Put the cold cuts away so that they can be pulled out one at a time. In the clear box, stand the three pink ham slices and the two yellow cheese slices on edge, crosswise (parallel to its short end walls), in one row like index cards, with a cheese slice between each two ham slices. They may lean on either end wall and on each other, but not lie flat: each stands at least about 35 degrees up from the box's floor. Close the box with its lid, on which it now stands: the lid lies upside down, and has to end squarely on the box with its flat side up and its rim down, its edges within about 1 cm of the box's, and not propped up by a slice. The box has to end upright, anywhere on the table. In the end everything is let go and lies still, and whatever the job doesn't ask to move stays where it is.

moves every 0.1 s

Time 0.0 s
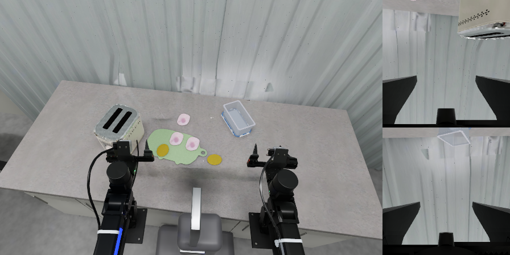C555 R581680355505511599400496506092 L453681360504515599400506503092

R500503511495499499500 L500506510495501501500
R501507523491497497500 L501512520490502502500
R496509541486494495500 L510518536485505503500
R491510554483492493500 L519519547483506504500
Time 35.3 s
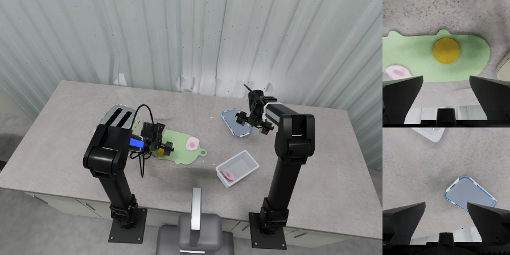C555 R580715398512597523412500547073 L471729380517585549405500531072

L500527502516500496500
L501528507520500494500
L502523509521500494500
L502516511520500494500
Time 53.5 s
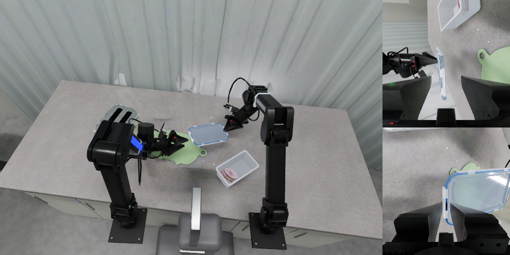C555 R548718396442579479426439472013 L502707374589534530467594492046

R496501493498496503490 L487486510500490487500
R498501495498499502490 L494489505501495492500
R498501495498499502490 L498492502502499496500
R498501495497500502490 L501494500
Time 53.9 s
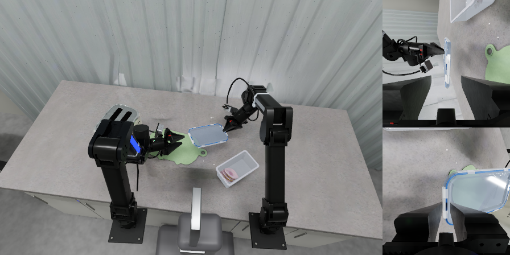C555 R548718396442579478427438470013 L499705375590527535476596488046

R498501496497500502490 L501496500
R498501496498500502490 L501496501
R499501498 L501496500
L501496500
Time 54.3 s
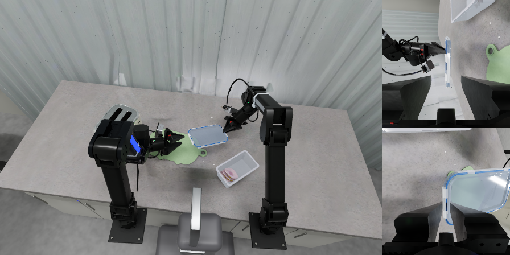C555 R547719395441577477428437471013 L499704376590526536476597490046

L500497500
hold
hold
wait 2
L508504502
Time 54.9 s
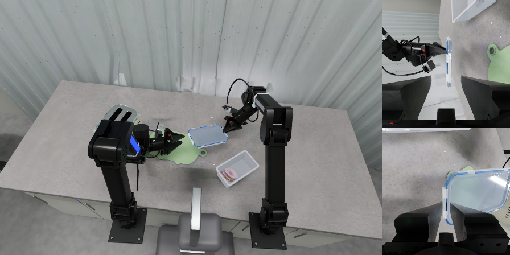C555 R547719395441577477428436471013 L500704376590526535476597490046

L516508505
L520510508
L519507511
L517505511
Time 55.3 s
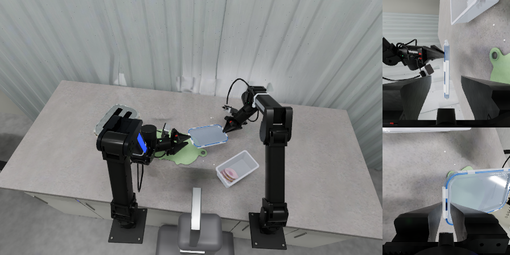C555 R547719395441577477428436471013 L507707377590526534476597491046

L515504510
L508503507501498499460
L503502505500498499460
L500501503500498500468
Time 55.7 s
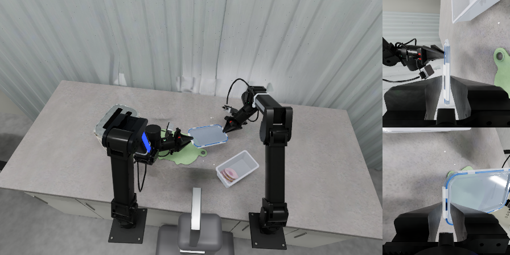C555 R547719395441577477428436472013 L510708379590525535477597491011

L500501502500499501488
L500500502500499500492
L500500502500499500492
L500500502500499500492
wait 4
R500500500500500500518
R500500500500500500518
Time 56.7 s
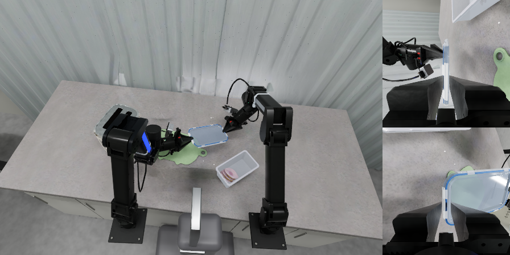C555 R547719395441577477429436471021 L510708379590525536477597490009

R500500500500500500515
L500500498
L500500498
L500500498
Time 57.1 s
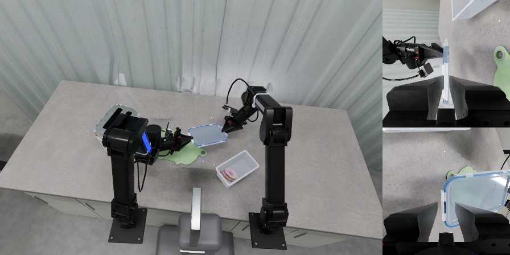C555 R547719395441577477429436471030 L510708379590525537477597490009

hold
R506491502501502497500
R512483505502504495500
R521480506505506492500 L500500500508502504492
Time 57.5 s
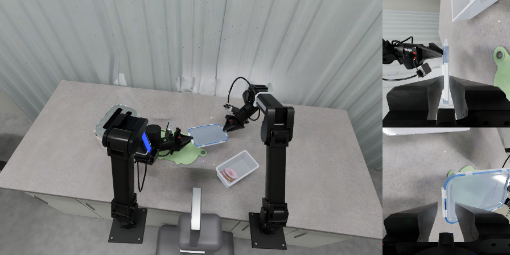C555 R549716395443579479426439472030 L510708379590525536477597492009

R527482506506508490500 L500500500515504507492
R538490503508511486500 L500500500528508512492
R545497500510513483500 L500499500538511516492
R543498490513515480492 L500499500546513520492
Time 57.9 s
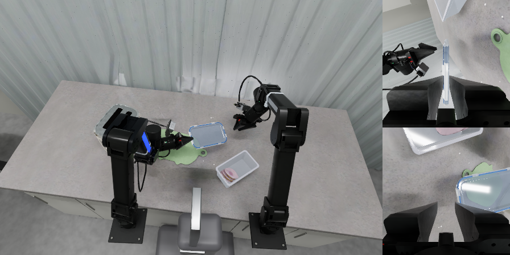C555 R561712394453588490415452478030 L510708379590525536466592522009

R538497481515517478492 L500499500550513521492
R529494471516518477484 L500499500551514522492
R524494468516518477488 L501500500552514522492
R519494471515516480489 L500501499551514522492
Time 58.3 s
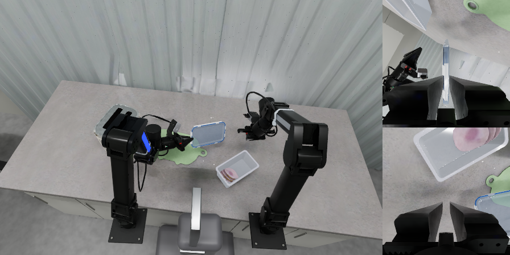C555 R573711378482598513402483493010 L510708379590525536457542580009

R517494476513515483495 L501500499551514522492
R513494484511512487492 L501501499551514522492
R510494490509509490495 L501501498551514522492
R507495498506506494500 L503501496550513522492
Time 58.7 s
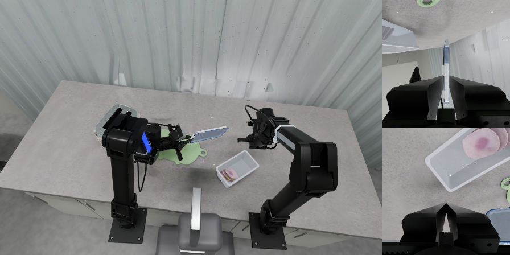C555 R576711370499597523400498504000 L510708379590525536470475592009

R505495503504503496500 L506502494550513522492
R503496505503502498500 L510502490550512523492
R502496505503501499500 L512502488550511523492
R502496505503501499500 L517503483548510522492
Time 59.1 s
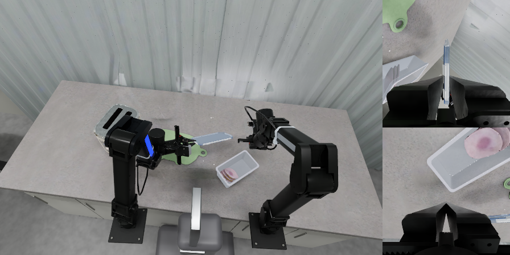C555 R577710370501597523400499505000 L514709375589525537498420560009

R501496505503501499500 L519503481546509521492
R501497504 L522504479538506517492
R501498502 L522504479532504514492
L524504477520500509492
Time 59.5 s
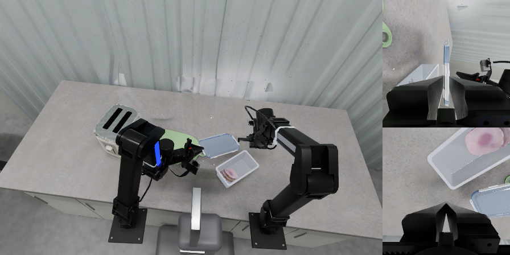C555 R577710371502597525400500506000 L523710366588524541519403516009

L525504475511497505492
L532505469504494501492
L537506464501492500492
L534504465499491499492
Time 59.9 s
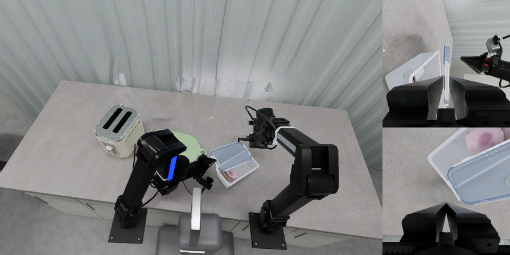C555 R577710371502597526400500506000 L536712352586524545522403508009

L528504472498490498492
L520503482498491498492
L514502487498493498492
L505501495498495499492
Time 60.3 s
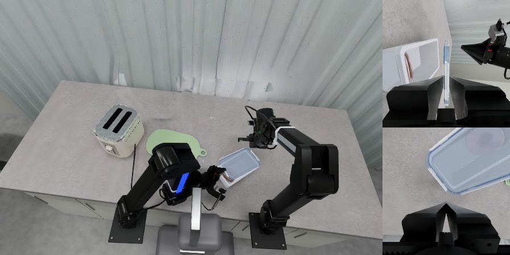C555 R577710371502597526400500506000 L544713344583522550521403509009

L501501499498497499492
L498502501498498499492
L499502500
hold
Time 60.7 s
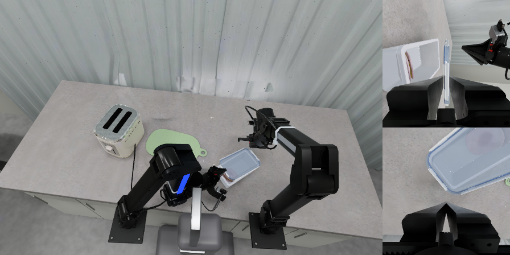C555 R577710371502597526400500506000 L544713344583522552520403510009

hold
hold
hold
hold
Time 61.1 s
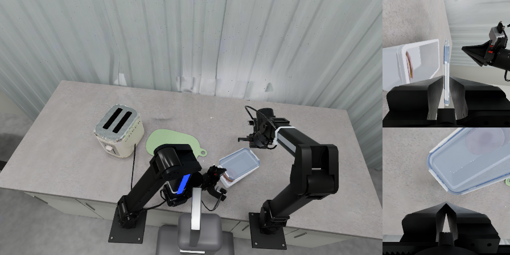C555 R577710371502597526400500506000 L544713344582522552519403511009

L500507500499500501492
L500514501498500503492
R497510494 L499520500497501505492
R495521487 L497523499496501506492
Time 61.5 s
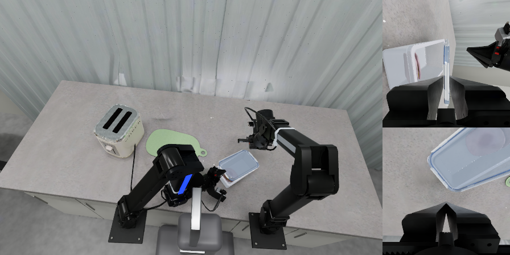C555 R577711370502597526400500506000 L544717344582525552522403513009

R493529482 L497523498496501506492
R493530484 L496525497495500507492
R495525492 L495525497496500507492
R497520498 L494526497496501507492
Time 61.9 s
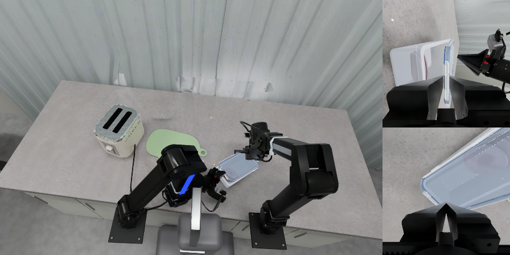C555 R575722363502597525400500506000 L544721344581528552523404515009

R499515501 L494522497496501507492
R499513501 L495518497497501507492
R499507501 L495514497497500507514
R498506498 L495512497497500506511
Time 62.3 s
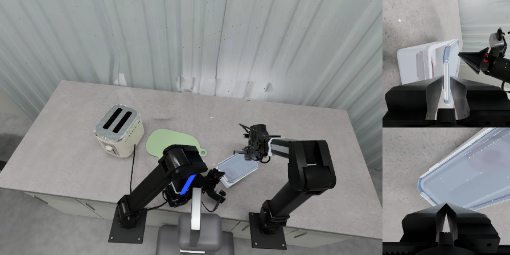C555 R575725365503596528400501506000 L543724344580532551527405517015

R498505494 L488509493498500505508
R498504496 L484501490
R498503496 L478497489498501502512
R498503496 L474495491497501504512
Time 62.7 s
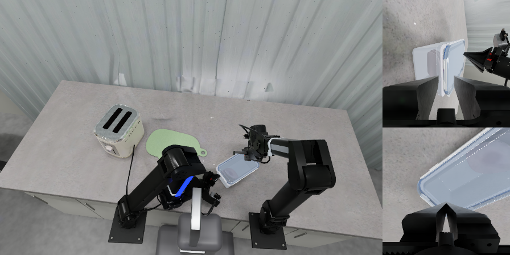C555 R575726365503596527400501506000 L537724341579536550530407518027

R499492497498500501514 L470492494495500506527
R499481498498500501506 L467492494494500509521
R503473509499500500519 L472496495494501509521
R508470524502500500514 L478501495495502508511
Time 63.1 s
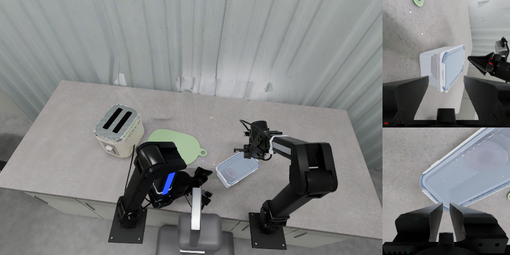C555 R575720366502597525400500506016 L526719340576543549536410523056

R511471531501499500536 L487505495497502506506
R513472532500499500527 L494505496498502504500
R510477526500499500528 L498505497499501503500
R507483519500499500515 L498504498
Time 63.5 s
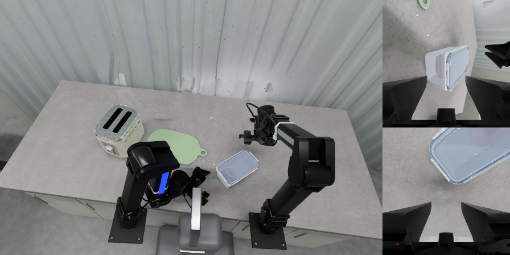C555 R580711376502597526400500507055 L524720339575546548539411525059

R504491510500499500508 L498503498
R502495505 L498503499
R501496503 L499503499
R501496504 L499502499
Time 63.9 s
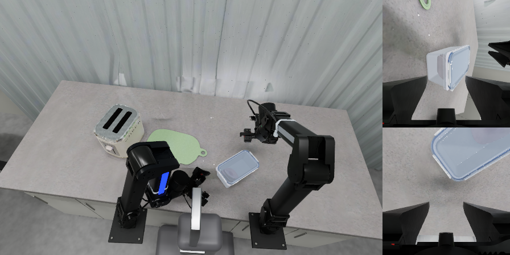C555 R580710377502597525400500507059 L524720339574547548540412525059

R501496504
R500497504
R500497503
R500498502
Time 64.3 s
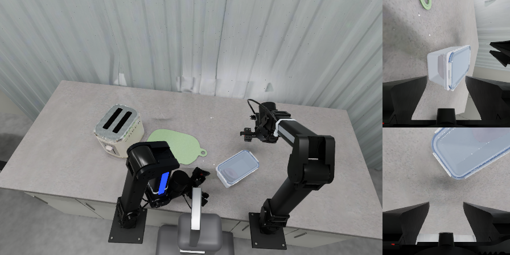C555 R580709378502597525400500506059 L524720339574547547540412524059

hold
hold
hold
hold
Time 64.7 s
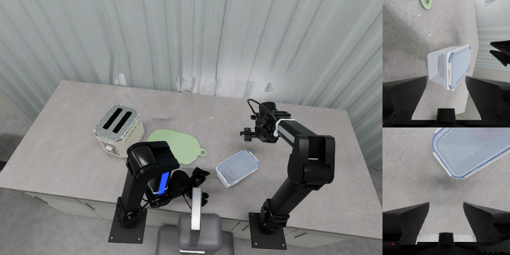C555 R580709378502597525400500506059 L524720339574547547541412525059

hold
hold
hold
hold
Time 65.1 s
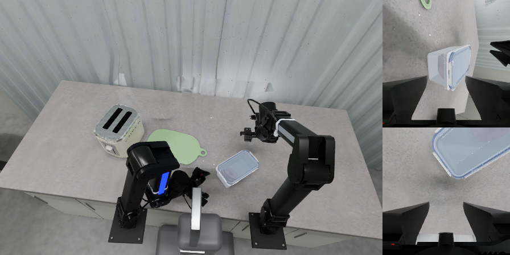C555 R580709378502597525400500506059 L524720339574547547541412525059

hold
hold
hold
hold
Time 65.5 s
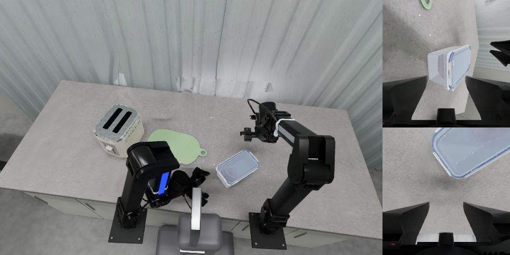C555 R580709378502597525400500506059 L524720339574547547541412525059

done
